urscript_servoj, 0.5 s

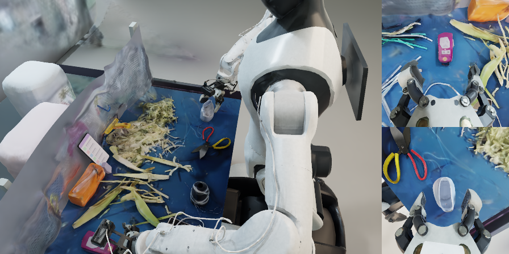R joints -108 -7 67 -121 -45 -8 18, 263 -237 74, 34 50 -79, 83 -56 0, 91. L joints 92 -15 -62 -88 16 -1 -2, 430 506 108, 76 -7 -64, -9 -100 0, 109. Camera 123 721 968, 16 -66 -73, -97 -23 0
servoj([-1.8860, -0.1222, 1.1620, -2.1206, -0.7840, -0.1394, 0.3098]) # right
rq_move(62) # right
servoj([1.6015, -0.2622, -1.0900, -1.5279, 0.2721, -0.0209, -0.0407]) # left
rq_move(23) # left

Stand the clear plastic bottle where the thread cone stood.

servoj([-1.8673, 0.3694, 1.0483, -2.2798, -0.5038, 0.0043, 0.0021]) # right
rq_move(29) # right
rq_move(22) # left
